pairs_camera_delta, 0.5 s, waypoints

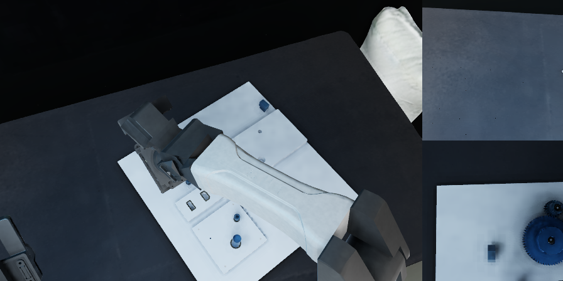R -75 75 722, -27 7 96, 82 -50 26, 31. L -298 180 520, -27 -28 92, 92 -34 17, 74. Camera 755, 1 -46 -89

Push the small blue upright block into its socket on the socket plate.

R: position x=-18 y=-6 z=+38 rotation rx=-0.1 ry=+0.1 rz=-0.1 grip=-1 | L: position x=+0 y=+0 z=+0 rotation rx=+0.0 ry=+0.1 rz=+0.0
